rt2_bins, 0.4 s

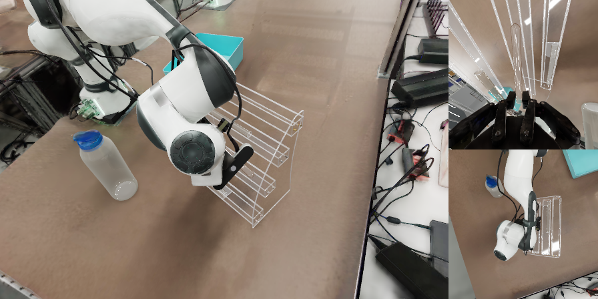R 560 -149 160, -34 63 -70, -44 -76 -48, 16. Camera 875 -596 734, -35 55 -75, 90 41 -12

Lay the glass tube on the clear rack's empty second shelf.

0 128 128 128 129 128 128 136
